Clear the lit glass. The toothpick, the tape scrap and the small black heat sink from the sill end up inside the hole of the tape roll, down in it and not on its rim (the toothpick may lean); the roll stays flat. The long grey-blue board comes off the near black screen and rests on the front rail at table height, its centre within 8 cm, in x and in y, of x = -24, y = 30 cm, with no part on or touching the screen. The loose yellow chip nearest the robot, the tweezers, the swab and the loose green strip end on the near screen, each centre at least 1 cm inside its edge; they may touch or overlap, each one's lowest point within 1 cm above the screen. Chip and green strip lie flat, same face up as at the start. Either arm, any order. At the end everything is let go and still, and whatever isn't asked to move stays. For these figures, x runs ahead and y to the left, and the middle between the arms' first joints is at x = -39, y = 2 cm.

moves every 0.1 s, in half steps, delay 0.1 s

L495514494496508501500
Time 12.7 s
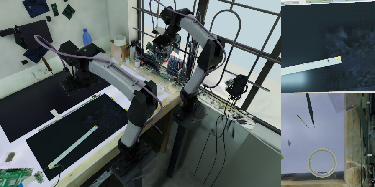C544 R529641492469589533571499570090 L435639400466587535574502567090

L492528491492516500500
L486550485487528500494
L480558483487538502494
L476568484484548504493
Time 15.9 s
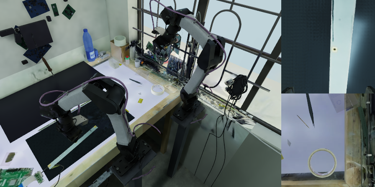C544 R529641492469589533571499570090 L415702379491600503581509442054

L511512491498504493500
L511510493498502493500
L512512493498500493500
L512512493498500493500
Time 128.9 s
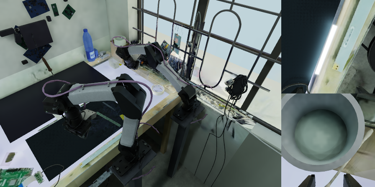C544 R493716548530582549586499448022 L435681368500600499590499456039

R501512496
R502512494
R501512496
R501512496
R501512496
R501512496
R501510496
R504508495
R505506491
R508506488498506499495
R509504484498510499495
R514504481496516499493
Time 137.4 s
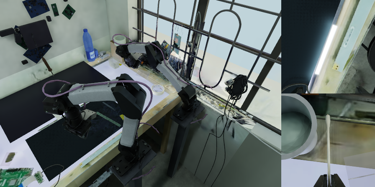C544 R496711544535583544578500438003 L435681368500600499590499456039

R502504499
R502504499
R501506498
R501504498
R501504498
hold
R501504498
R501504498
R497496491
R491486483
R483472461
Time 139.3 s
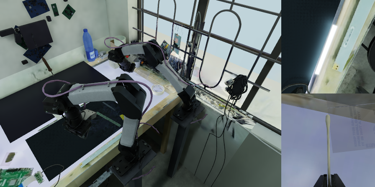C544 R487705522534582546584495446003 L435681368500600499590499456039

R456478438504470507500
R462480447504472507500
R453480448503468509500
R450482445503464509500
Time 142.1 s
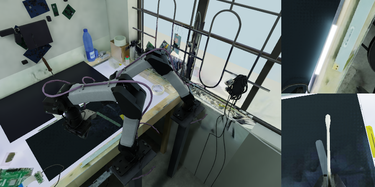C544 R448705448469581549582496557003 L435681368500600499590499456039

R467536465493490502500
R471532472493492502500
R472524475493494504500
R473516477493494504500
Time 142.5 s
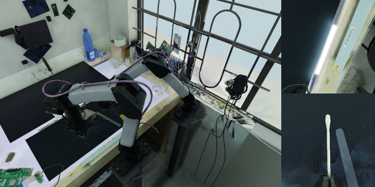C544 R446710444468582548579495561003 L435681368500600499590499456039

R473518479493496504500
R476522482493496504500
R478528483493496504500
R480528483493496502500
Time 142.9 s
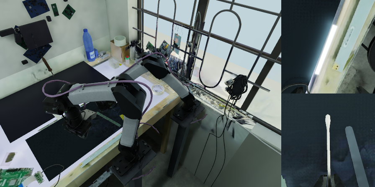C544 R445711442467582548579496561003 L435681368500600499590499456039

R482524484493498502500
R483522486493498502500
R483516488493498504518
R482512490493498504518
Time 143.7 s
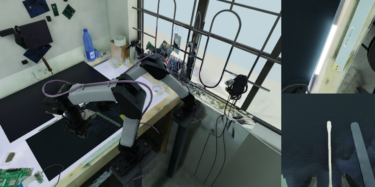C544 R444713442467582547578496562020 L435681368500600499590499456039

R488512492493498502500
R491508495
R497502497
R498500499
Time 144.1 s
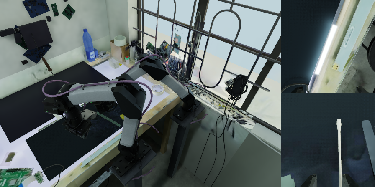C544 R443714440466582545578498563020 L435681368500600499590499456039

hold
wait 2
R499480502
R499462502
R505434506504500501500
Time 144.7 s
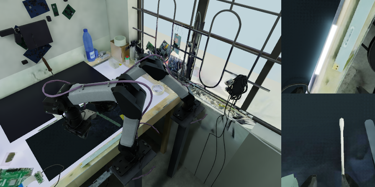C544 R442714440465583544578499563020 L435681368500600499590499456039

R514412510
R517406512506498502500 L500500500500502500500
R519386520506496508500
R523380528508496509500
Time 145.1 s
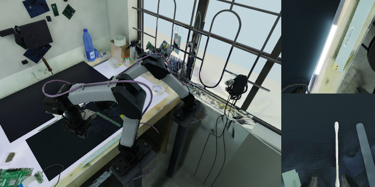C544 R443708440466583544577498563020 L435681368500600499590499456039

R533382535510496509500
R534416531510498503500
R543428536512498502500 L500500500500504500500
R548430540515498500500
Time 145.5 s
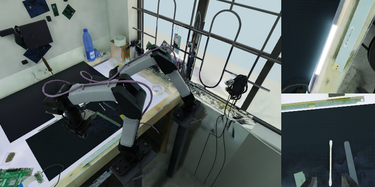C544 R444693443459580544576502565020 L435681368500600499590499456039

R558418549514498502500
R545418545513498506500
R544414547513498506500 L502500501
R549420546513498506500 L503500503
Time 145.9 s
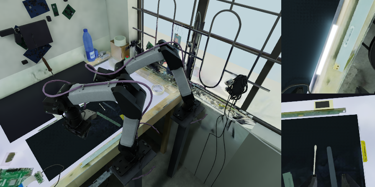C544 R450685447458579546575501566020 L435681368500600499589499454039

R558420551513498504500 L505500504501502498500
R552432543513498504500 L505500504
R549428544513498504500 L515502511
R554430544511498504500 L525502522502502499500
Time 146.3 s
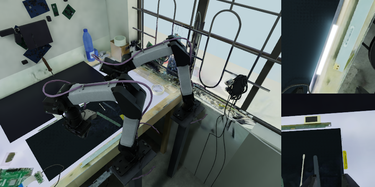C544 R456674454455575548574502567020 L435681368500600499589499454039

R561428552512498502500 L535502528
R554438544510500503500 L530500524502500499500
R555438540510498503500 L541500531505498497500
R557442538508496500500 L554504542506498495500
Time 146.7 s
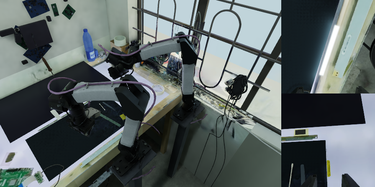C544 R461664461452571551574501567020 L438681372500600500587500451039

R564438543508496500500 L568506552506498494500
R554446535506496502500 L556504542506496494500
R555446533506496502500 L559504541506494494500
R557450532506494502500 L566504545506494494500
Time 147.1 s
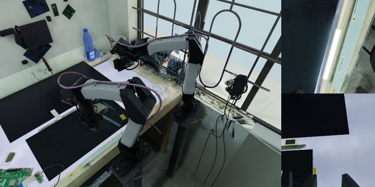C544 R468656468451569554574501567020 L445681379501600502585500447039

R565446541506494500500 L576506553506496494500
R555454532506494502500 L562502542506494494500
R554450529506494502500 L562504538507490492500
R554450529504494501500 L567506539507490492500
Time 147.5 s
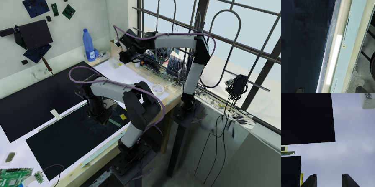C544 R475647475450566556574500567020 L456682387502600504583501445039

R560444537504494501500 L578508547507492492500
R549446530505494504500 L562504538506492494500
R546434527506492506500 L560504537509490492500
R548430527506492508500 L564506538509490492500
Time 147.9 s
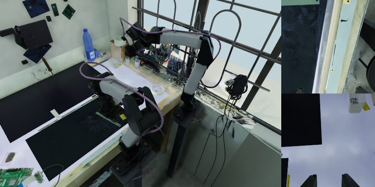C544 R483642482451566557574499567020 L466682393505600506582500443039

R555424533506492508500 L576506546511492493500
R548434527506494508500 L559504539510492495500
R545436522506492508500 L560504537511490493500
R547438523505492506500 L566506537511490493500
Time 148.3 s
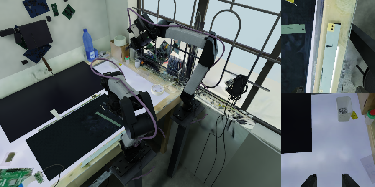C544 R490634489449564558575499567020 L477683398508599508580499441039

R553432531506492506500 L580506539513492491500
R547438523506492508500 L563504534513490491500
R541442515506490506500 L562504529513488491500
R539446510505490506500 L568504529514490490500
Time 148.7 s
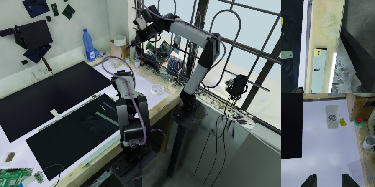C544 R497628496449562560576499566020 L488684402510599511578499438039

R539442516506490506500 L585506528516494490500
R533454510505492506500 L565502526514492490500
R522468503503492503500 L564502522516490490495
R514478496501492502500 L570502517516490488495
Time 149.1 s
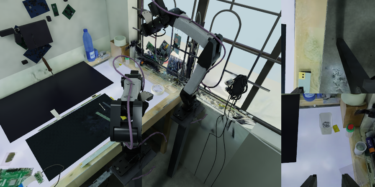C544 R503620501447560560575499566020 L500685404514598515578499437038

R513478498503492503500 L586504512519496487500
R513480500503494503500 L565502514516492490500
R507484498503494503500 L561502512516490490500
R502486494503494503500 L568502510518490489500
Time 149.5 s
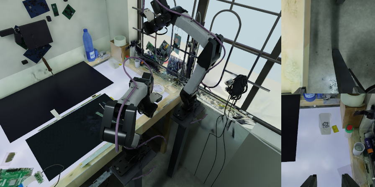C544 R505619502446560560574499567020 L511686403519596519575498434035

R500488494 L582502504521494487500
R502488494 L564498509519492487500
R502488494 L564498511521488486495
R502488494 L570498511521488486495
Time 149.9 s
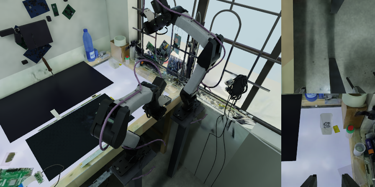C544 R505619502445560559573499569020 L523687400523595522572498431035

R502488494 L587500504522492484500
R503488497 L572496512520490483500
R503488497 L572498518520486483500
R503490497 L578500518522488482500
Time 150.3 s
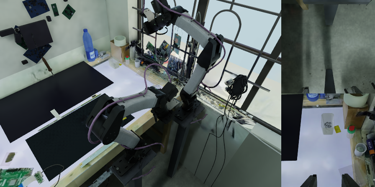C544 R505619501445559558572499569020 L534689397529592528571499430031

R503490497 L592500514525490480500
R501494498 L575496515520490481500
L576494523522488477495
L586494526524488476495
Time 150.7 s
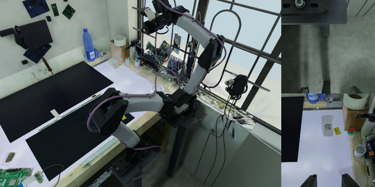C544 R505617501444558559572499569020 L545691395533589532569501428031

L597498524525490474500
L583494521522492477500
L583490530523490473500
L590490534525490472500
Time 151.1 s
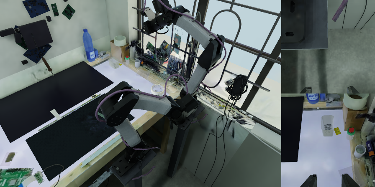C544 R505617501444558559572499569020 L557693396538584539570502428027

L604492536526492470500
L589486531523494472500
L592476541525494468500
L601470547525494466500
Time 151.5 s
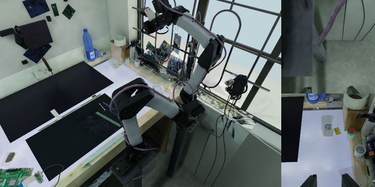C544 R505617501444558559572499569020 L566698398541580544570504428027

L614476552525496466500
L595472544522496469500
L594470548522498469500
L594472554524500470500
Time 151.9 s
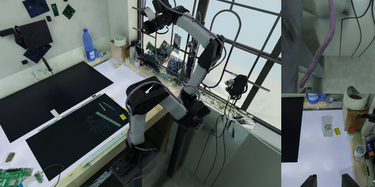C544 R505617501444558559572499569020 L577701402547574549570503429027

L605480561524502470500
L585478551521502473500
L581476558519502472500
L583476565519504472500
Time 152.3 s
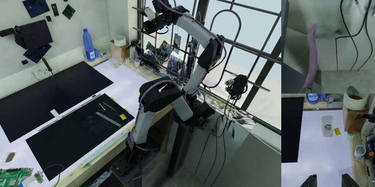C544 R505617501444558559572499569020 L588704407552568552568503427027

L593486572519506472500
L575486556516506476500
L573486556515508477500
L576484561513510477500
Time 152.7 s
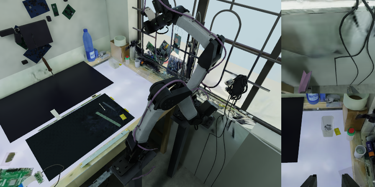C544 R505617501444558559572499569020 L597707415557563553567502426027

L583488571513510477500
L567490560513508479500
L556490549512508481500
L552488543512508483500
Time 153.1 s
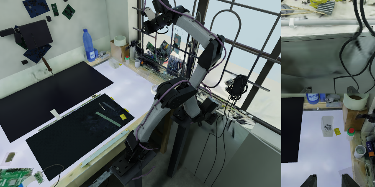C544 R505617501444558559572499569020 L606710423562559552564501423027

L550486542512508483500
L544486541511506485500
L537486536509504486500
L532486531509504486500
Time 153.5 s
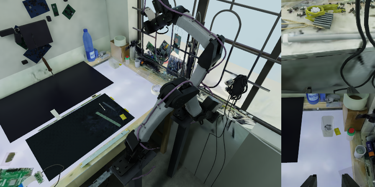C544 R505617501444558559572499569020 L611712428566556551561501421026

L527482523509502486500
L523484522508502488500
L524484524508500488500
L527486529508500488500
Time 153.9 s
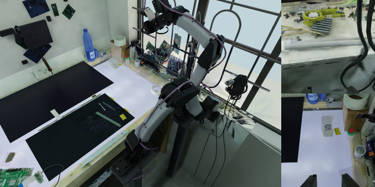C544 R505617501444558559572499569020 L613713430567555550559500419026

L526488531508500488500
L522488525508500488500
L517486520507500490500
L514482517507500490500
